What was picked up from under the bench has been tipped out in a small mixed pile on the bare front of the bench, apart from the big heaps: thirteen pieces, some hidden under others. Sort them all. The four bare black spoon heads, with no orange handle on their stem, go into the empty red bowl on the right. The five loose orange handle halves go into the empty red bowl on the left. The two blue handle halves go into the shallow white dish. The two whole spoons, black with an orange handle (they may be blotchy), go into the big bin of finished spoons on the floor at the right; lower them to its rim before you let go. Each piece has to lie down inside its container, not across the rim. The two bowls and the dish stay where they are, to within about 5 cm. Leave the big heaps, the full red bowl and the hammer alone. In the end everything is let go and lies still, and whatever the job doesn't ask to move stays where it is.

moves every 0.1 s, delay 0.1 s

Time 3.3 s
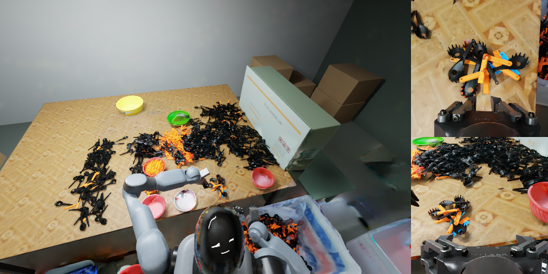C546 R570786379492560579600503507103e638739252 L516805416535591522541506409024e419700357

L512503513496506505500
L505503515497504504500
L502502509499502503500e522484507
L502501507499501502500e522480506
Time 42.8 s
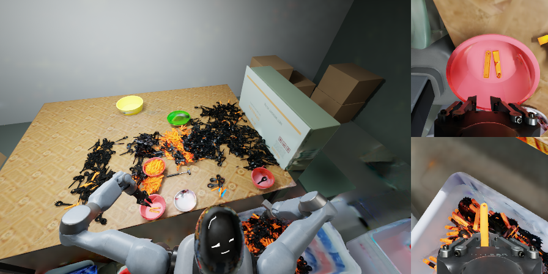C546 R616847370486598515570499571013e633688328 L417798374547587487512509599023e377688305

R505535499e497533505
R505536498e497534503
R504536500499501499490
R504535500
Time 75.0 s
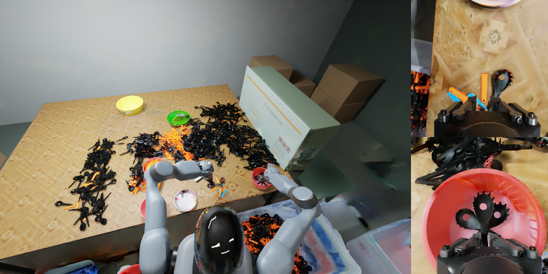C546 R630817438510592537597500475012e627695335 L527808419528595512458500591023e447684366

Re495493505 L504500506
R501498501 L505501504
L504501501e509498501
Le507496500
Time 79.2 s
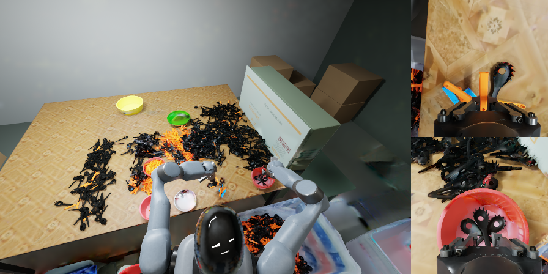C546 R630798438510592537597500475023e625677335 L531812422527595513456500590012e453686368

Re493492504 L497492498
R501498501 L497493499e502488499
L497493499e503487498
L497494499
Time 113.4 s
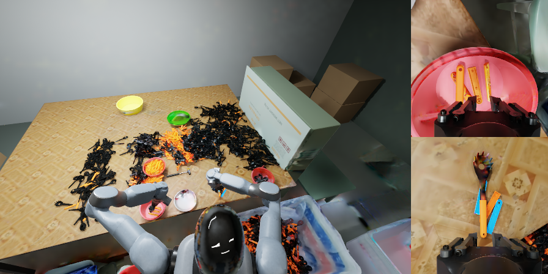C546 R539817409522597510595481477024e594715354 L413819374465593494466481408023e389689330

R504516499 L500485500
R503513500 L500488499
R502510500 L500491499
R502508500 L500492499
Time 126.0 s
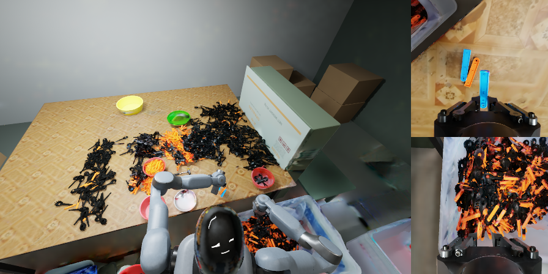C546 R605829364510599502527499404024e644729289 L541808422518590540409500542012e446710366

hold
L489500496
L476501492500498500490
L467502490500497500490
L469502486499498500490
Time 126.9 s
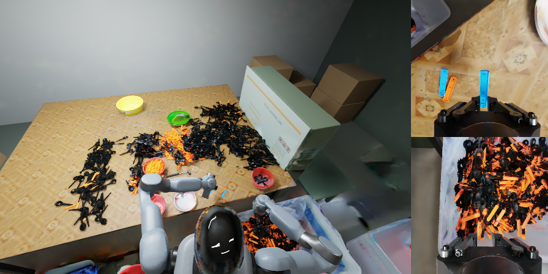C546 R605829364510599502526499404024e644729289 L520809415515590540407499536012e429710361

L476502487499498500490
L471501488499498499490
L471502489499498500490
L474502488499498500490
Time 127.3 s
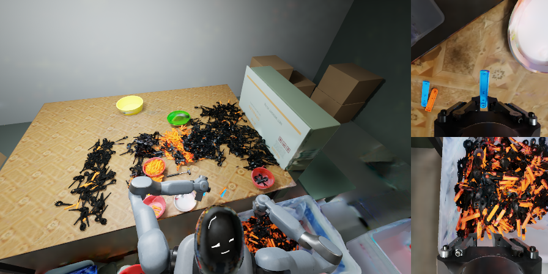C546 R605829364510599502526499404024e644729289 L508810411513591539405500532012e418709356

L472502487499498500490
L472502489
L474503488499498500490e477503484
L471504487499497500490e476504481
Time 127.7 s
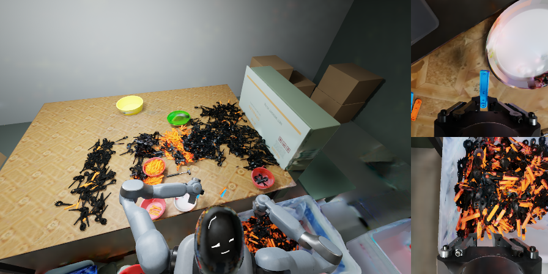C546 R605829364510599502526499404024e644729289 L497811406512591539404500529012e409709350

L473505489
L479509491500498500490
L482514491
L483516490499498500490
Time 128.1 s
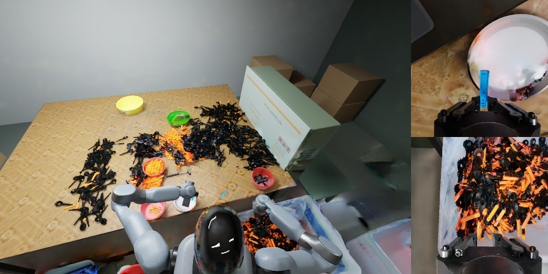C546 R605829364510599502526499404024e644729289 L487815402510591539403500526012e402710344

L487513493
L494507497
L496507498
L499509499
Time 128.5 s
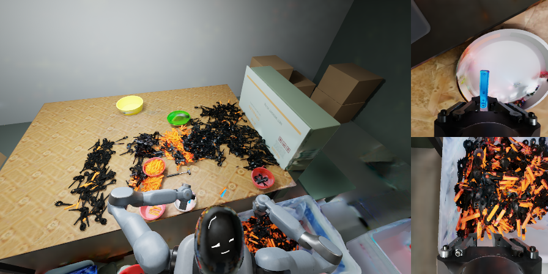C546 R605829364510599502526499404024e644729289 L484818401510592539403500525012e400711342

L497511499
L498509500
L499508500
L499508500
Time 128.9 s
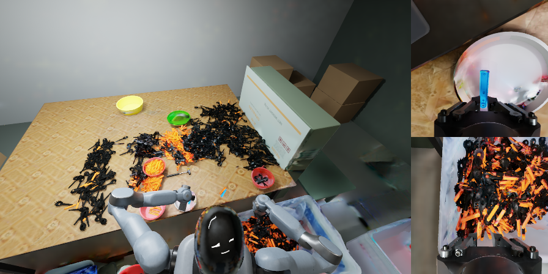C546 R605829364510599502526499404024e644729289 L483822400510592539403500525012e400712341

L498508499
L499506500
L500504500
hold
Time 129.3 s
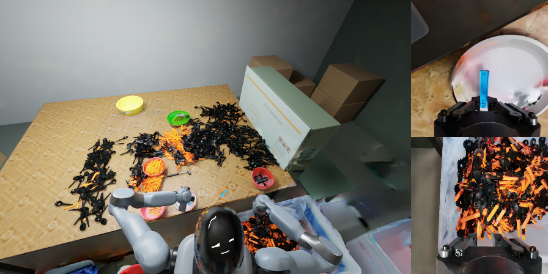C546 R605829364510599502526499404024e644729289 L482824400510592539403500525012e400713342

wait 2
L500500500500500500514
L500500500499500500512
L500500500499500500509
hold
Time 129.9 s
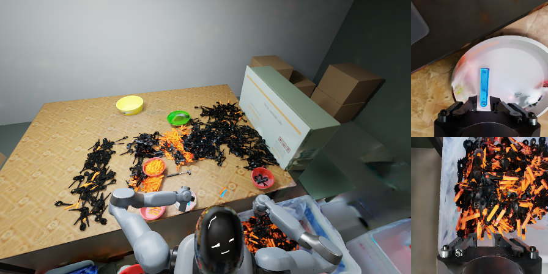C546 R605829364510599502526499404024e644729289 L482824400510592538403500525023e400713342

hold
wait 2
L507488500
L514476501
L527467502500504500500
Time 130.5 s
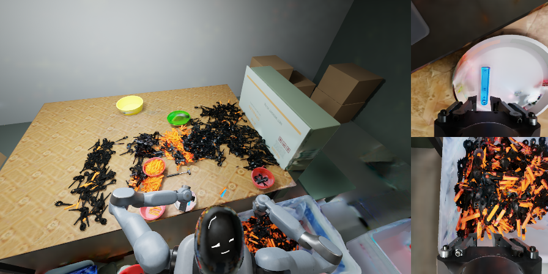C546 R605829364510599502526499404024e644729289 L485820400510592538403500524023e402712343

L535466500499508501500
L537474501499508501500
L535484501499506501500
L528491501499505501500e519504513
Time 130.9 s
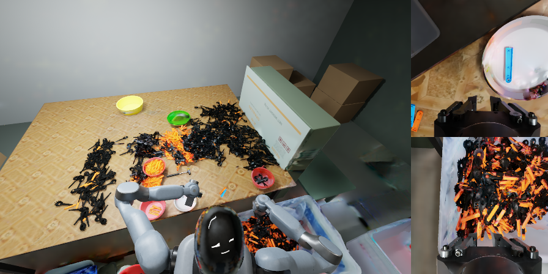C546 R605829364510599502526499404024e644729289 L499810400512593534406500534023e409709350

L530494503499505501500e521506513
L532499501499505501500
L531501500499505501500
L529501501498504501500
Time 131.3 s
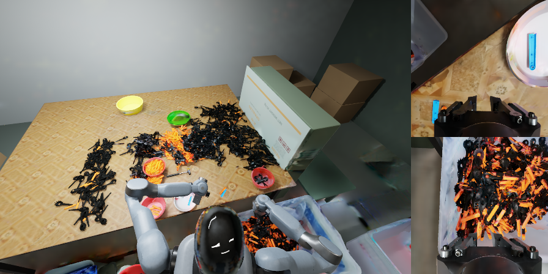C546 R605829364510599502526499404024e644729289 L513808400514594532409500542023e419711356

L532501502498505501500
L530500503499505501500
L529500503499504501500
L527500503499504500500
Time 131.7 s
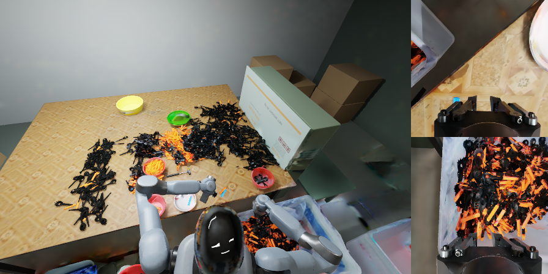C546 R605829364510599502526499404024e644729289 L526808400515595528412500548023e430711361

L524499503500504500500e523492509
L518500503500503501500e520489508
L510500502
L506501502
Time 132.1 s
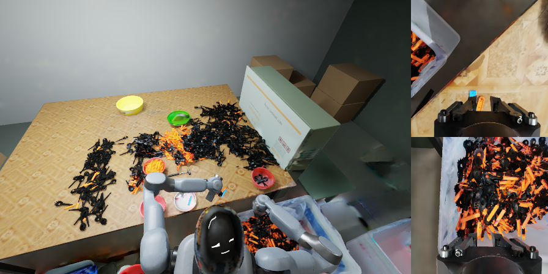C546 R605829364510599502526499404024e644729289 L535808401516595527415500553023e438709364

L507501501499501500500
L510501500e512491504
L508500501500501501500e512488504
L506500502
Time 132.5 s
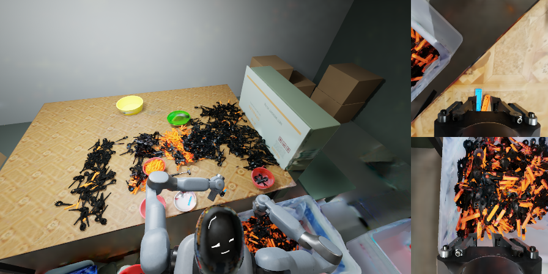C546 R605829364510599502526499404024e644729289 L538808401517595526416500554023e441708365

L505501501500501500500
L504501501
L505501501499501501500e508493502
L504501500e507493502
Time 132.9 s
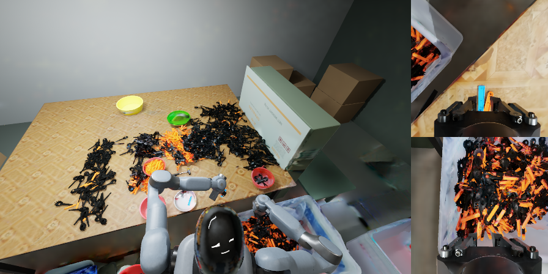C546 R605829364510599502526499404024e644729289 L541808401517595525417500555023e444706366

L500500502
L497501501
L498501500
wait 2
L500515503
L501527506
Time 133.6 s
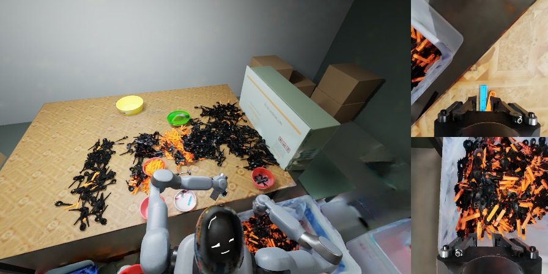C546 R605829364510599502526499404024e644729289 L541809402517595525417500556023e446706367

L500527505
L502521506
L503518506
L502518504
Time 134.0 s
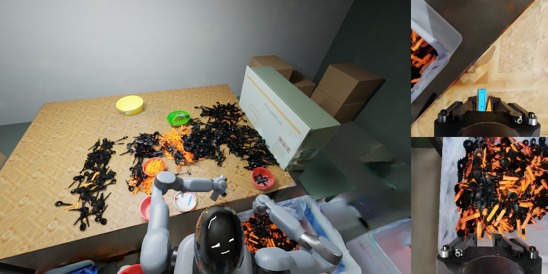C546 R605829364510599502526499404024e644729289 L542820404516596525417500556023e449711366

L502515504
L502511503
L502508502
L501508502e505499501
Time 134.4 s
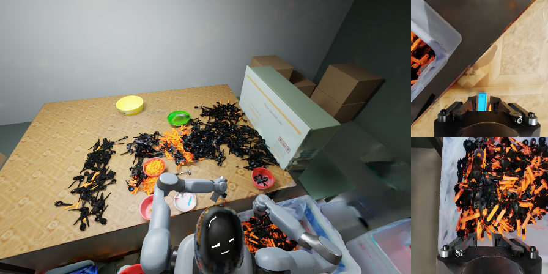C546 R605829364510599502526499404024e644729289 L543824405516596525417500555023e451713366

L502508502
L501507503
L502506503
L501506501
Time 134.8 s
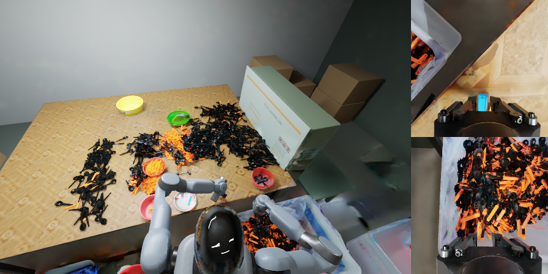C546 R605829364510599502526499404024e644729289 L543827406516596525417500555023e453713366

L501503500
hold
hold
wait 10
L500501499500500500476
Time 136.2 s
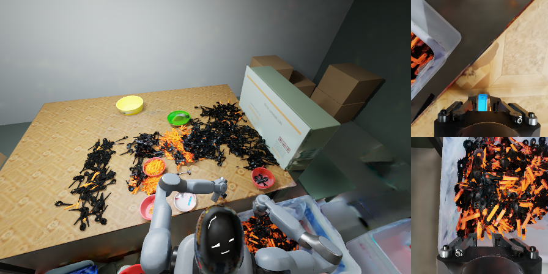C546 R605829364510599502526499404024e644729289 L543827406516595525417500555023e454714366

L500501499500500500476
L498501500500500500487
L498501500500500500487
L499501500500500500487
L498492500
L498483499
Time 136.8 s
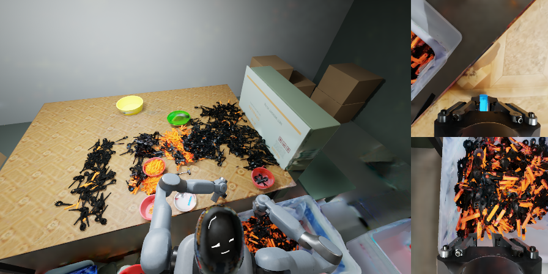C546 R605829364510599502526499404024e644729289 L543827406516596524417500555013e452713366

L498467497
L500457494
L499458492
L498464490
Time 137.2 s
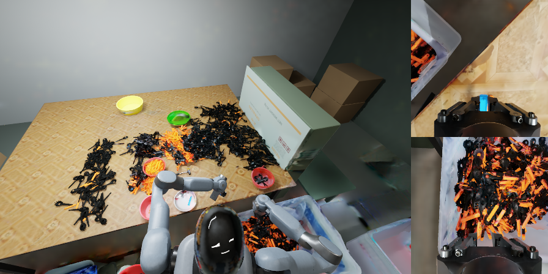C546 R605829364510599502526499404024e644729289 L541814404516596525416500555013e448707367

L500479494
L503491498
L502497499
L502497500
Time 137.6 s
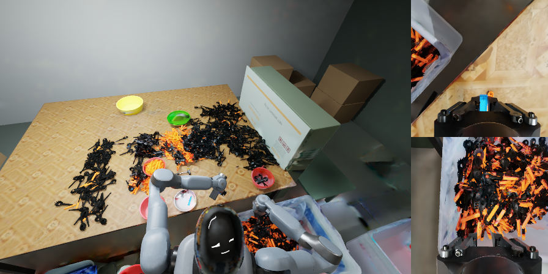C546 R605829364510599502526499404024e644729289 L540809402516596525417500555013e446704367

L502497500
L502497500
L502497500
L501498501
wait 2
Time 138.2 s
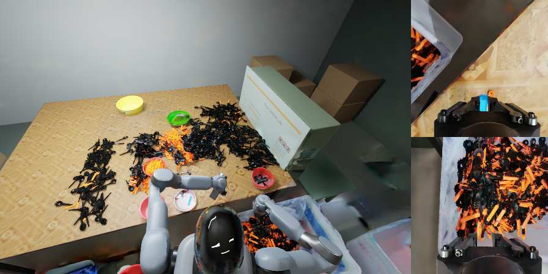C546 R605829364510599502526499404024e644729289 L540808402516595525417500555013e444703366

hold
L487500498500498500490
L474501496500496500490
L465503495500495500490
L465503492500496500490
L468503493500496500490
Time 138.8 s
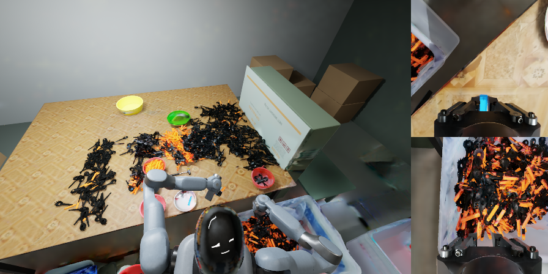C546 R605829364510599502526499404024e644729289 L528809401515595526413500550013e435703364

L469503493500496500490
L466503493500496501490
L467502494500496501490
L468502494500496500490
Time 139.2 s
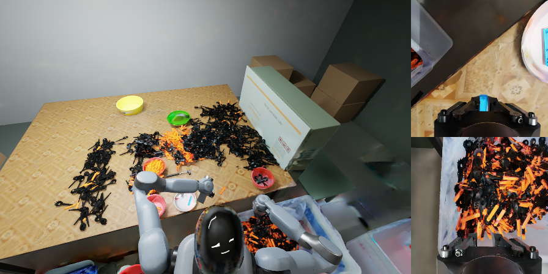C546 R605829364510599502526499404024e644729289 L515810398513595527410500544013e424702360

L466503493500495500490
L468503493500496500490
L469502493500496500490
L467502493500495500490
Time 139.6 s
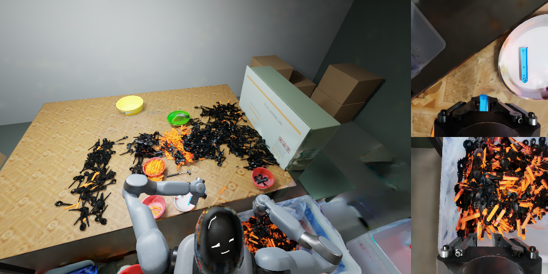C546 R605829364510599502526499404024e644729289 L501810396511595528407500538013e413701354

L469503493500496500490
L470503493499496500490
L467504493499496500490
L469504495500496500490e476504479
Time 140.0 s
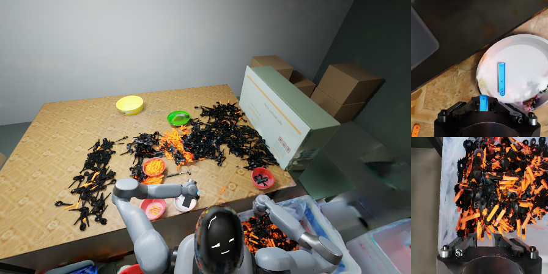C546 R605829364510599502526499404024e644729289 L487811394509595529405500532013e404701347

L473511494500496500490e481509482
L477516494500496500490
L480516494499496500490
L484513495499497500490
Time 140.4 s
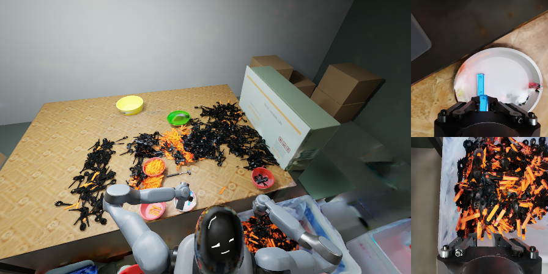C546 R605829364510599502526499404024e644729289 L478816392508595529403500526013e397703341

L492507497
L495509498
L497511499
L496513499
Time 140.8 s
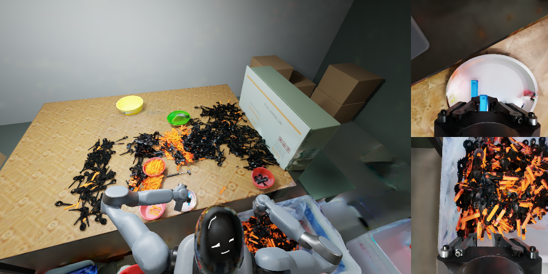C546 R605829364510599502526499404024e644729289 L475819391507595529403500525013e396704339

L497510499
L498509499
L498509499
L498510499
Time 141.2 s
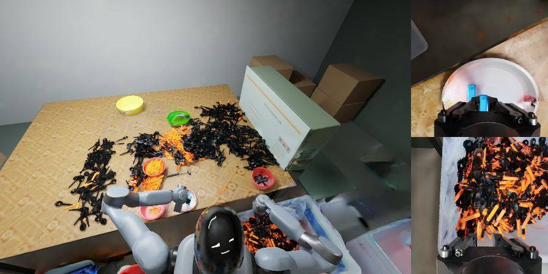C546 R605829364510599502526499404024e644729289 L475822391507595529403500525013e396705339

L497508499
L498505499
L499503500
L499502500
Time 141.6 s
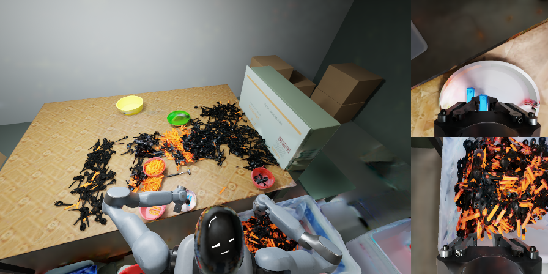C546 R605829364510599502526499404024e644729289 L474824391507595529403500525013e397706340

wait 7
L500500500500499500514
L500500500500499500511
L500500500500500500508
hold
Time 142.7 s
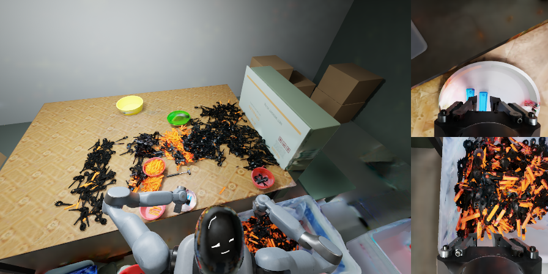C546 R605829364510599502526499404024e644729289 L474824391507595529403500524023e397706340

hold
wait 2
L508488502
L516477505
L531467511501505499500
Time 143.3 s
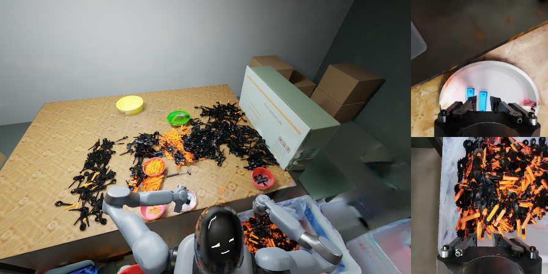C546 R605829364510599502526499404024e644729289 L476820392507596529403500524023e399705342

L537465512501509500500
L537473513501508500500
L535483513501507499500
L529490512500506500500
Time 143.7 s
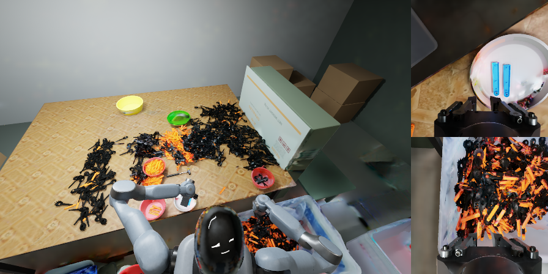C546 R605829364510599502526499404024e644729289 L491810396510595528406500535023e406702348

L531493513500505500500
L534496514500505500500
L533499512500506500500
L532499513501506500500
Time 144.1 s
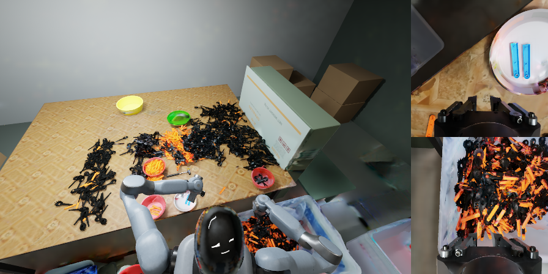C546 R605829364510599502526499404024e644729289 L505808401513596527410500543023e416702356

L532500513501506500500
L533500512500506500500
L532500513500505500500
L533499514500505499500
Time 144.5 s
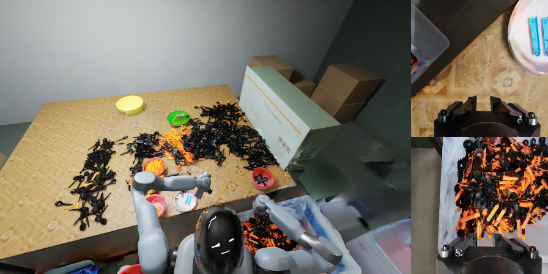C546 R605829364510599502526499404024e644729289 L518808406515595526414500551023e428702361

L532500513500506499500e532491511
L531500513500505500500e534488511
L527498513501505501500
L523499512501504500500
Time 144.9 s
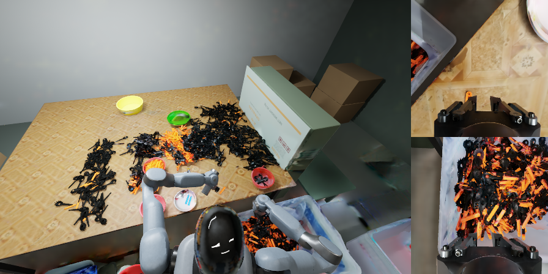C546 R605829364510599502526499404024e644729289 L532808410518595524419500559023e439700366

L518500510501503500500
L510500505e516489503
L509500503500501500500e516486503
L508499506500502501500
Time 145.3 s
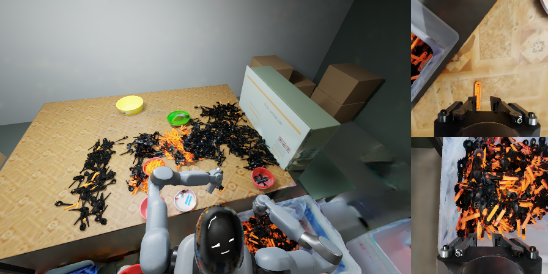C546 R605829364510599502526499404024e644729289 L537809412518595524421500561023e447698367

L510499506
L508499505500501500500
L507499504
L507500503500501500500e511490501
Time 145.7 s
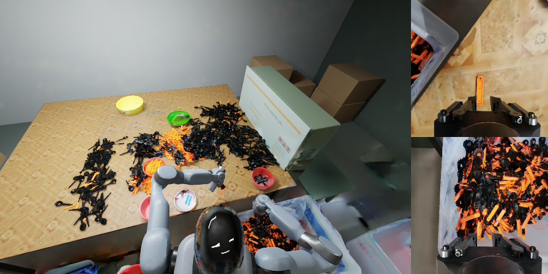C546 R605829364510599502526499404024e644729289 L541808414518596523422500563023e451696368

L508500502500502500500e512489501
L506498504
L503499504
hold
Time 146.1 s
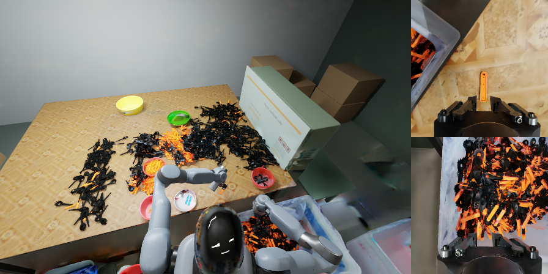C546 R605829364510599502526499404024e644729289 L543808415519596523423500564023e455695368

hold
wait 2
L501515501
L501527503
L499527501
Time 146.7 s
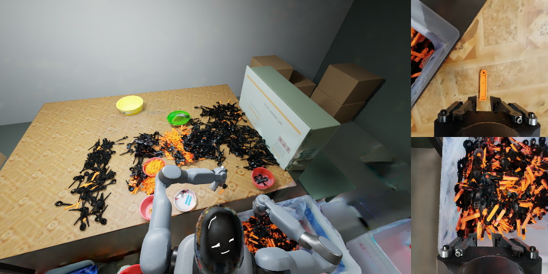C546 R605829364510599502526499404024e644729289 L544815415519596523423500564023e457698368

L501520504
L504517506
L503517504
L501514504
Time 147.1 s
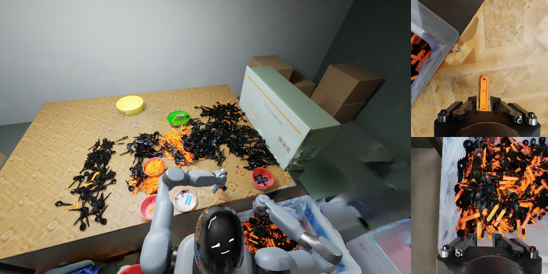C546 R605829364510599502526499404024e644729289 L545821417519596523423500564023e459703368

L501510503
L501508503
L502507502
L501507502
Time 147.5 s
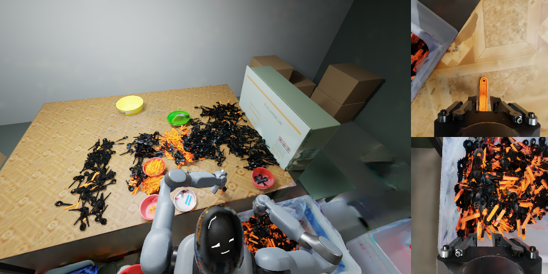C546 R605829364510599502526499404024e644729289 L545824418519596523423500564023e461705368

L502507502
L501508502
L501505501
L500502501
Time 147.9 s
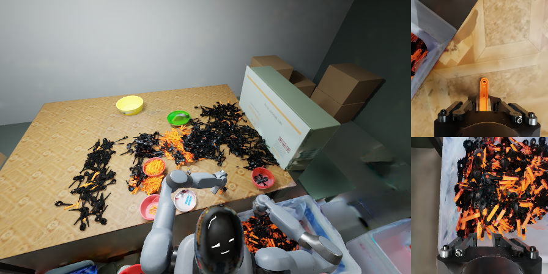C546 R605829364510599502526499404024e644729289 L546827418519596523423500564023e463707368

hold
hold
hold
hold
L500501499500500500476
